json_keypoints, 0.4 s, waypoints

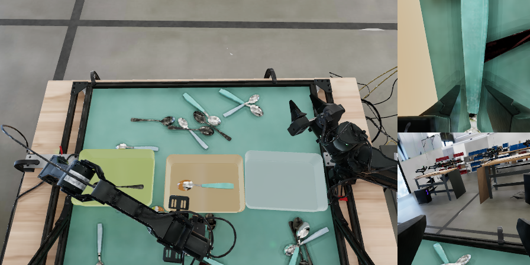R 188 -319 196, 90 43 1, 42 -87 -26, 80. L -158 68 20, 22 -4 -97, -97 10 -23, 21. Camera -290 -16 1016, 42 2 -91, 0 -100 -2
{"right": {"points": [80.0, -370.3, 195.6, 167.3, -275.1, 209.2, 209.1, -361.9, 183.2]}, "left": {"points": [-185.2, 72.1, 136.5, -178.2, 69.6, 15.0, -138.3, 65.6, 24.3]}}

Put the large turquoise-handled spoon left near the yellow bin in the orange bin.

{"right": {"points": [79.9, -370.3, 195.5, 167.3, -275.0, 209.1, 209.0, -361.9, 183.2]}, "left": {"points": [-184.1, 71.7, 128.1, -177.6, 69.5, 6.5, -136.9, 65.7, 16.0]}}
